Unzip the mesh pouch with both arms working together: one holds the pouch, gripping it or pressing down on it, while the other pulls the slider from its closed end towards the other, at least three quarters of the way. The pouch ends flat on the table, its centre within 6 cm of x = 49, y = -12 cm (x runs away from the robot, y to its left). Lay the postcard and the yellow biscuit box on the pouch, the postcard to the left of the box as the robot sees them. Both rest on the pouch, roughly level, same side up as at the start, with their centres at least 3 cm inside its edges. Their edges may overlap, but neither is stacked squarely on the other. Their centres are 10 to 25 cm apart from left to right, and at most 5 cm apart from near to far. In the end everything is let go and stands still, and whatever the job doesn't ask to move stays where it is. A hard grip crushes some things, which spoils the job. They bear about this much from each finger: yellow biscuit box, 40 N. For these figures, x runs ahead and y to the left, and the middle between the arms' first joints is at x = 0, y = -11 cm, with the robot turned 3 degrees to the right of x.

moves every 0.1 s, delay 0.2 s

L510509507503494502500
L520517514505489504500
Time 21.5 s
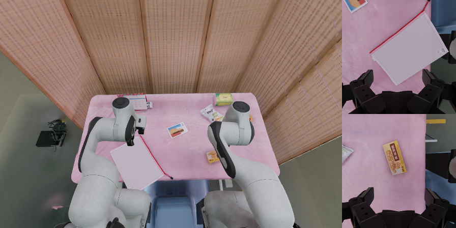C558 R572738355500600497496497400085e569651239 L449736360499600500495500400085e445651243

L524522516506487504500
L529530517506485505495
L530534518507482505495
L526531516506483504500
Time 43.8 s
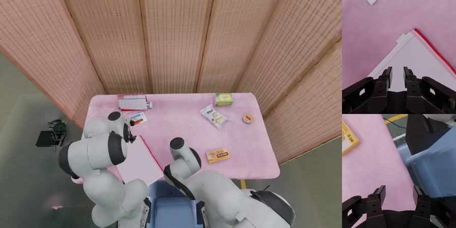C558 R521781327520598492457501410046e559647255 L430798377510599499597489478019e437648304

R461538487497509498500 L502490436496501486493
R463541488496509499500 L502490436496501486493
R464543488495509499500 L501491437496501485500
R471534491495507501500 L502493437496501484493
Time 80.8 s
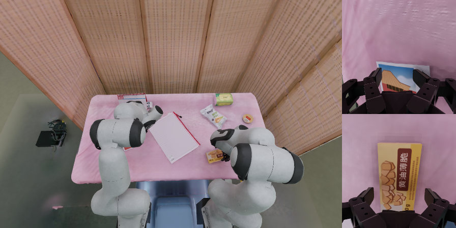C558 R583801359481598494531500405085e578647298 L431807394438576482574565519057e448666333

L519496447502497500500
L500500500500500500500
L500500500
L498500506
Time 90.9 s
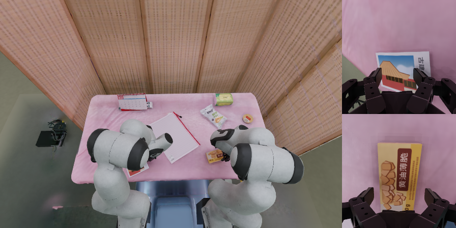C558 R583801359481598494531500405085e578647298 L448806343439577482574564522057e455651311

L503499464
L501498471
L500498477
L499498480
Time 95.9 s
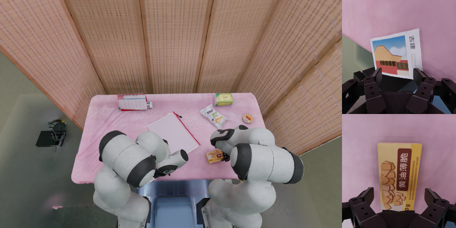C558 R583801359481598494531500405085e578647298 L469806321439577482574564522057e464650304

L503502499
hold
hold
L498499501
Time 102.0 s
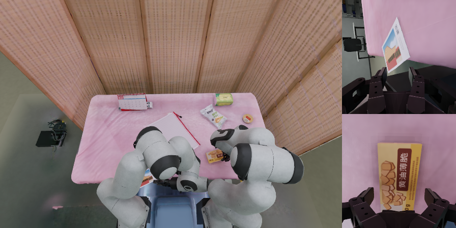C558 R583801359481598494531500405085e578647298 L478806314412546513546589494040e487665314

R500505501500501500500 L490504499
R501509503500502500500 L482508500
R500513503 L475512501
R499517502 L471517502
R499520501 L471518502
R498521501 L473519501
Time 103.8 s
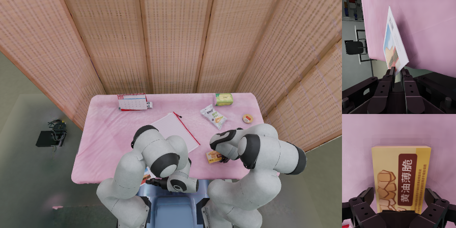C558 R584811360481598494529500404085e587652307 L463807315412544515544590493009e484663314

L500478497498499498493
L502480497497499498494
L503483497497500498500
L503485497497500498500
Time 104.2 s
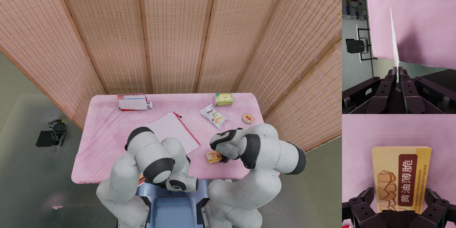C558 R584811360481598494529500404085e587652307 L462801315412544515544590494004e480658309

L503487497497499498500
L502487497497499499497
L501487497
L500486497
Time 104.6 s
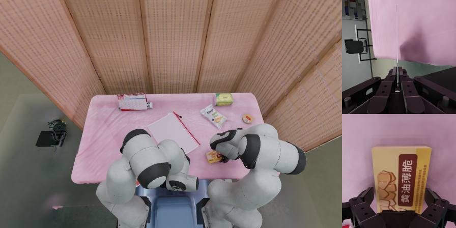C558 R584811360481598494529500404085e587652307 L463797315412546515545589493003e477655305

L499488497
L499490497
L499492497
L499494496
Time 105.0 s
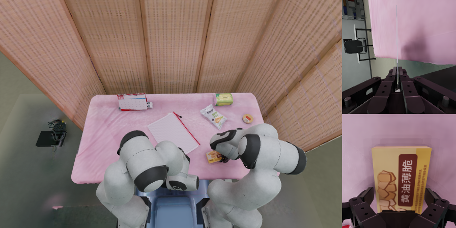C558 R584811360481598494529500404085e587652307 L463795316413547515546588493003e475653302

L499495497
L500497499
hold
hold
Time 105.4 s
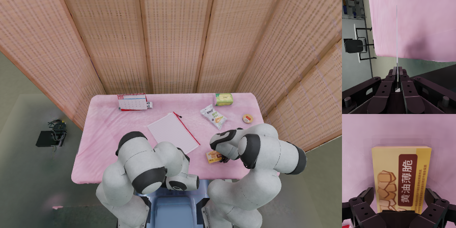C558 R584811360481598494529500404085e587652307 L463794315412546513546589492003e474652301

hold
hold
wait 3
R499500499500500500465 L501492512
R499500499500500501465 L502484524
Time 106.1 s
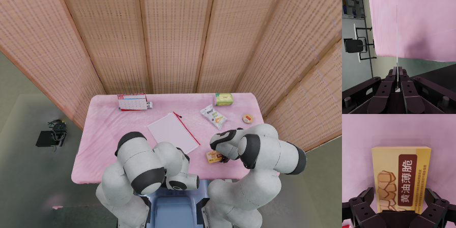C558 R584811360481598494529500404085e587652307 L463794315412546513546589492003e474652300

R499500499500500501468 L504478534500501499497
R499500500500500501477 L511481544501503498497
R499501500500500501481 L517486551501506498497
R499500501500500501481 L520492553501507498497
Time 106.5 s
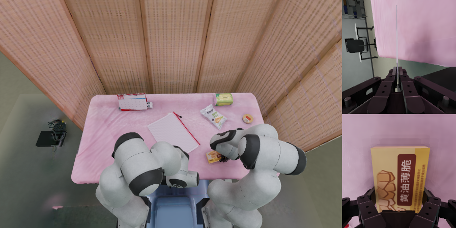C558 R584810359481598494529500404069e587652307 L463789320412546513546589491003e471651299

R500500501500500501481 L521498552500508498497
L522501552499507499497
L522503552499507499497
L523506552499507499497
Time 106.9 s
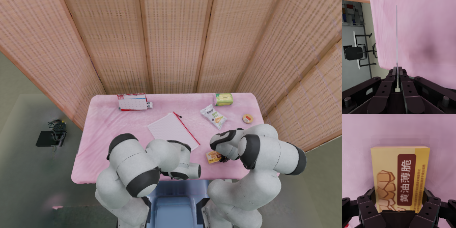C558 R584810359481598494529500404069e587652307 L467786335415549520547587488003e469650299

L523508552499507499497
L523509552499507500497
L523510552499507500497
L524511553499507499497
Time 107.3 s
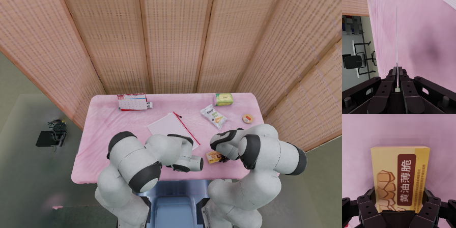C558 R584810359481598494529500404069e587652306 L473785349418550526548586485003e469651302

L524511553499507499497
R499498501 L524511553499508499497
R499496501 L524512553498508499497
R500494501 L524513553498508498497
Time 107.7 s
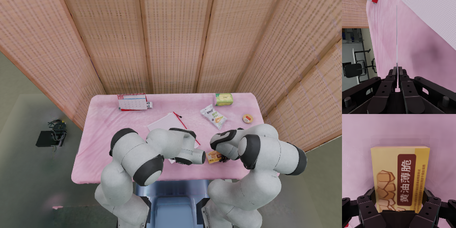C558 R584810359480598494529500404069e587652306 L478785362420551531547586481003e471653307

R501483501 L524515554498508498497
R502472500 L524516555499508498497
R503466499 L522516552499507498497
R504457499 L518525540499505498497
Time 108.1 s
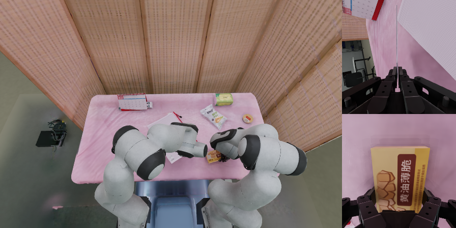C558 R583808360478597494529500404069e585650304 L484785376423553537547585476003e472656312

R504454497500500497490 L513532529499504499497
R504458496500500496490 L509534520
R504470496501500496490 L506533514
R504482495501500496490 L504529512
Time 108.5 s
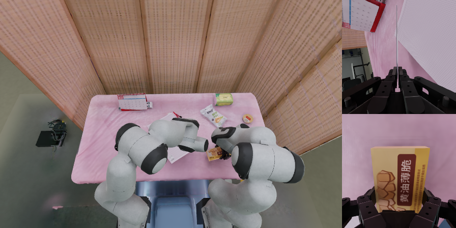C558 R583797361477597493529500404069e577647297 L487788384425554539547584474003e473659317

R503493494 L504523511
R501499492 L504518511
R501500493 L504516511502500498514
R501500494 L504516510503500498509
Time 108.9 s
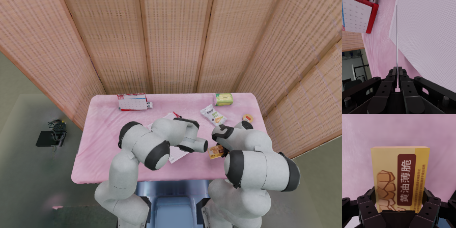C558 R583793361479598494529501404069e571645291 L488793384425554539546584471003e475662320

R501499496 L503521510503500498521
R501498498 L503526509503500498512
R501498499 L503528509503500498511
L503528509503500498500
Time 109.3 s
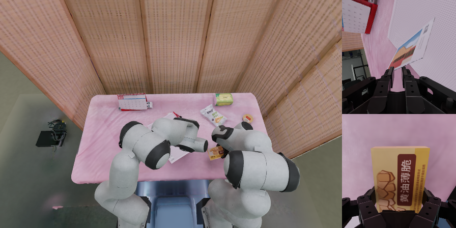C558 R583793360480598494529500404069e570645291 L488794385425554539546584471024e476663321

L503527509503500499500
L503525509503500499500
R501501501 L504524509503501499500
R501502501 L504523509504501498500
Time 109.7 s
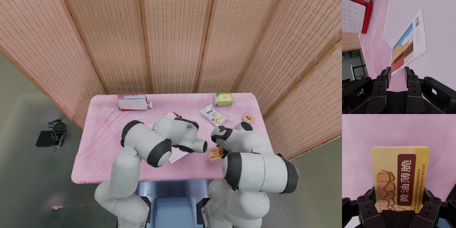C558 R583793359481598494529500404069e569645290 L487798385425554538546584471026e477665323

R501502501 L504520509504501498500
R501502501 L504517508504500498500
R500502501 L504514509503500499500
R499502501 L504513509503500499500
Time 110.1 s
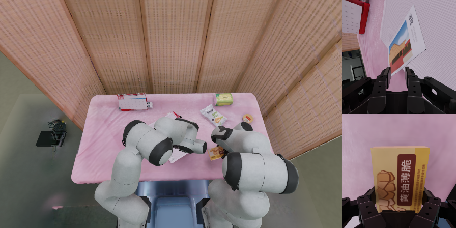C558 R584793359481598494529500404069e569645290 L488801385425554538546584471026e478667325

R499502501 L503513509503500499500
R499502501 L502512508503500499500
R499502501 L502512506503500499500
L502509504
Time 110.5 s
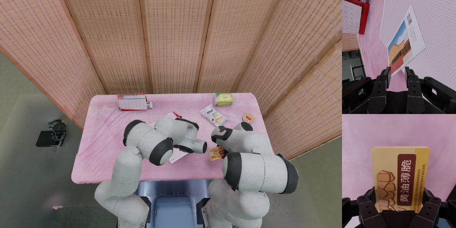C558 R584793359481598495529500404069e569645290 L488802386426554539547584472026e478668325

L502505502
L501501501
L501498501
L500497500
